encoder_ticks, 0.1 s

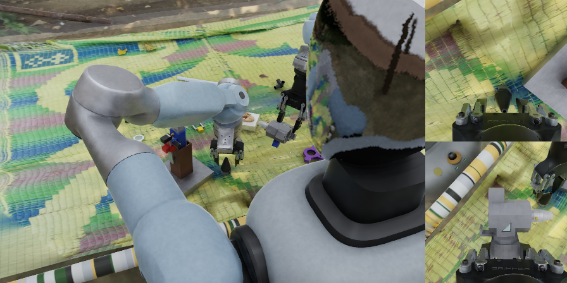R joints 54 52 -102 70 39 22 -69, 535 -217 136, -13 29 -95, 80 60 7, 43. L joints -41 -78 90 -81 30 -33 42, 554 -45 39, 25 -12 -96, 43 90 0, 49. Camera -243 272 883, 71 -24 -66, -32 -95 0
2665,2641,884,2848,2493,2295,1259,43,1577,1157,3067,1131,2392,1669,2532,49

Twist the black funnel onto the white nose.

2665,2641,884,2848,2493,2295,1259,0,1590,1158,3071,1138,2411,1677,2516,49
